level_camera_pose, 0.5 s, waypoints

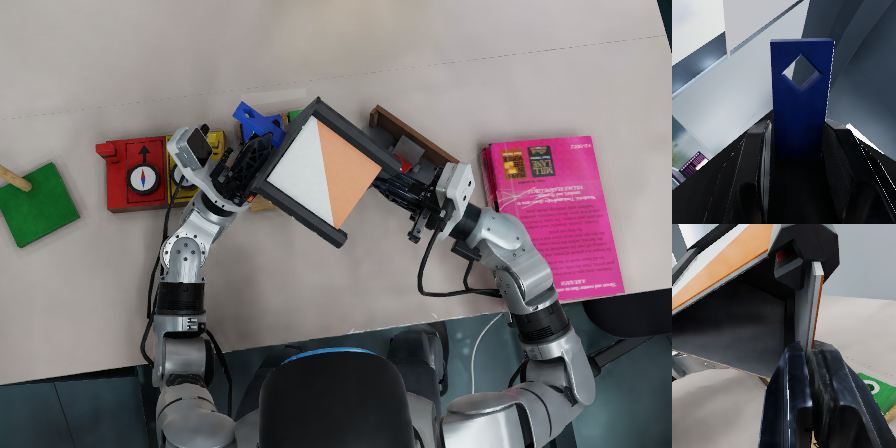R 47 739 230, -89 -11 45, 42 20 88, 3. L -78 682 265, 56 -70 44, -17 -62 -77, 26. Camera 921, 0 97 23, 100 0 0
R512685307411489545542520588003 L481670316556430544483438423026

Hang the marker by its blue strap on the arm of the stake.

R509683309412489546543519588000 L481671316556430543481438424012
